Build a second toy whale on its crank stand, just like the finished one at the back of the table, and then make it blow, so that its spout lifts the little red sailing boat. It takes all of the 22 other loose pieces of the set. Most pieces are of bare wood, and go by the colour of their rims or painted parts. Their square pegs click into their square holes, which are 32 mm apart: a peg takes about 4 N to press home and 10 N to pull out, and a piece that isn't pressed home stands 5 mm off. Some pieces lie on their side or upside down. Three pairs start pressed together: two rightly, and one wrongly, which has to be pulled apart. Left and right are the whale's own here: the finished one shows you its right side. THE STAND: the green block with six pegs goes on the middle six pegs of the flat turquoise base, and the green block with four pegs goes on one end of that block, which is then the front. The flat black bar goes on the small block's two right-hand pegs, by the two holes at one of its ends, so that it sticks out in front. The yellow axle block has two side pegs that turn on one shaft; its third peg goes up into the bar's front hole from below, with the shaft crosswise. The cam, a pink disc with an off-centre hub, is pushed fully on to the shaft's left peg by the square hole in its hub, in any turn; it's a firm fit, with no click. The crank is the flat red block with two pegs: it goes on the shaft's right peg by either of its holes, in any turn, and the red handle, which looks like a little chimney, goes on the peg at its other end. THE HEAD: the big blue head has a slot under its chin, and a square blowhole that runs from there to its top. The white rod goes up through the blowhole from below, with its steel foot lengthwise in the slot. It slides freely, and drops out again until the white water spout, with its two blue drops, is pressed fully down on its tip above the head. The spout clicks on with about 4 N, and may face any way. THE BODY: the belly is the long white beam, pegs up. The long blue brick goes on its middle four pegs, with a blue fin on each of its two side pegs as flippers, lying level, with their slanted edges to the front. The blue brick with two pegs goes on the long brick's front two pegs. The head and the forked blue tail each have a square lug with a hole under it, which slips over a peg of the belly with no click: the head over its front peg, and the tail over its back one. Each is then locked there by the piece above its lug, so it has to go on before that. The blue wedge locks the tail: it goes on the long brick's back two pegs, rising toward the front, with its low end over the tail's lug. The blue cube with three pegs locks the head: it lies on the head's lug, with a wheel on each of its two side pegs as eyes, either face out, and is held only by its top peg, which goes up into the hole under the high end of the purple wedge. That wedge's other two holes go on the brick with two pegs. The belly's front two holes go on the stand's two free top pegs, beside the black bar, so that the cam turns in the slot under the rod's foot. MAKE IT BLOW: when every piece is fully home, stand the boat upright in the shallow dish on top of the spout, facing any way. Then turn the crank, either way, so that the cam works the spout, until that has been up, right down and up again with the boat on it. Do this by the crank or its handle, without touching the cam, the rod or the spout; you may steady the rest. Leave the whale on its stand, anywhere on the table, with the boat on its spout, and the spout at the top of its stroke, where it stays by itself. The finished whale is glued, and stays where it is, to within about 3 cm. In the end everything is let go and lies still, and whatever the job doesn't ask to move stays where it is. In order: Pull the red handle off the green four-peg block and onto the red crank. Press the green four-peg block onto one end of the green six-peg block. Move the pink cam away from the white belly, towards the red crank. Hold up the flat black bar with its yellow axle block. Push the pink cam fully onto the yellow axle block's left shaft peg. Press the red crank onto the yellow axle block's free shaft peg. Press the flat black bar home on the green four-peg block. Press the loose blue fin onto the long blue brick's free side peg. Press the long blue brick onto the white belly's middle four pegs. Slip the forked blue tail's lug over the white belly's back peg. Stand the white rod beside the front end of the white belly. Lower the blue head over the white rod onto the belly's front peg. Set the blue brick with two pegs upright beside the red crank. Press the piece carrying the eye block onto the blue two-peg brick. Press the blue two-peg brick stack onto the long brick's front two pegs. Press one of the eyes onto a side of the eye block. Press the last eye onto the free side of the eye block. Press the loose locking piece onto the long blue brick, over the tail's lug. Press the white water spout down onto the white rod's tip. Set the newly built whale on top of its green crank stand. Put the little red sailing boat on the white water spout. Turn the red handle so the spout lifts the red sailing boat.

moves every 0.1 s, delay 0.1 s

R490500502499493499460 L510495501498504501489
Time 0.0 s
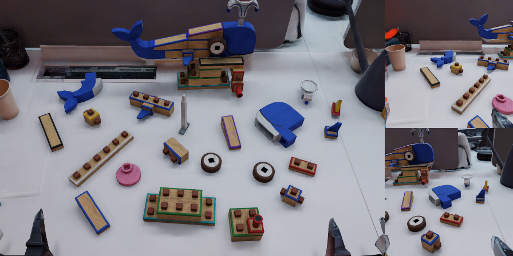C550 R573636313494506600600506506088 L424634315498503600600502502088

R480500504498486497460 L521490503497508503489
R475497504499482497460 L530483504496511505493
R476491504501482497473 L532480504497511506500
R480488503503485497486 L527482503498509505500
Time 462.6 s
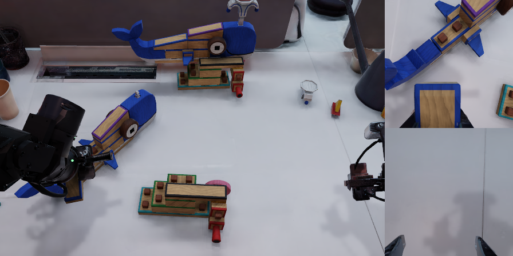C550 R585638336494582557600501510060 L442637341492586550599499517031

L497472517499518501490
L498477516500515502490
L498488521500515502490
L497494529499518502490
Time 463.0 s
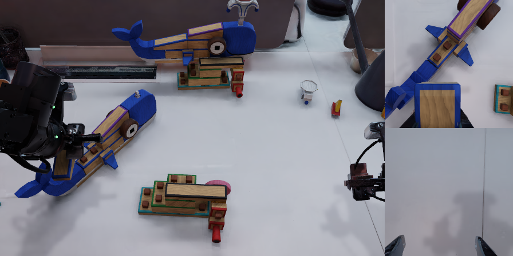C550 R585638336494582557600501510060 L442629348501587550600499498031

L496495526501514501490
L498503524501516501490
L499510529501518501490
L499509525501515500490
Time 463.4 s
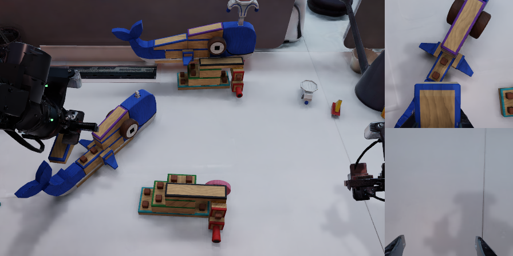C550 R585638336494582557600501510060 L440631358511587547598499479031

L499515518502515500490
L501522515503517500490
L502521512502515500490
L501525508502515501490
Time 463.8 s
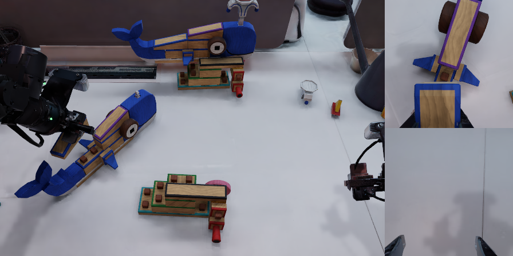C550 R585638336494582557600501510060 L439641364519588544593499463031

L502525507503516500490
L503524506502515500490
L502520505502513500490
L503514505502511499490
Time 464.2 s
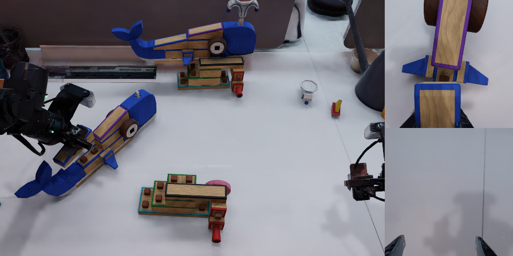C550 R585638336494582557600501510060 L439650365525587541585500448031

L503513504502510499490
L503511503502508499490
L503506502502506500490
L503505502501504499490
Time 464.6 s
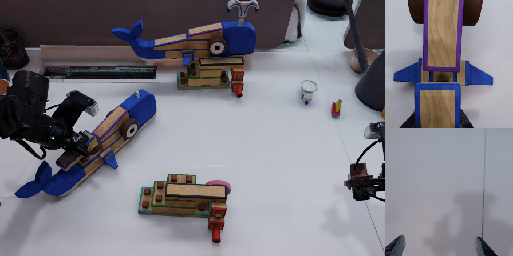C550 R585638336494582557600501510060 L439655366529587539580500440031

L502505502
L502506501
L502506501
L503505502
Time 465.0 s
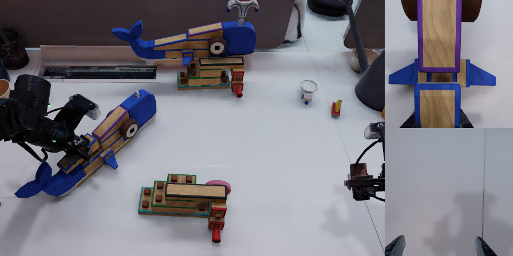C550 R585638336494582557600501510060 L439658366530587538579499439031

L503503502
L502500502
L502498501
L502498501
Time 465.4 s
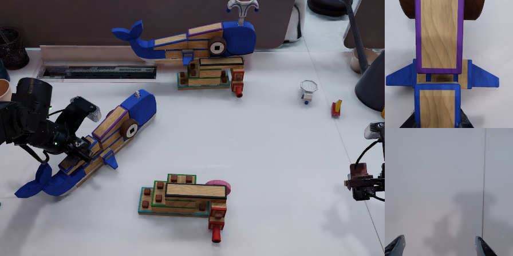C550 R585638336494582557600501510060 L439659366530587539579499439031

L502498501
L502498501
L502498501
hold
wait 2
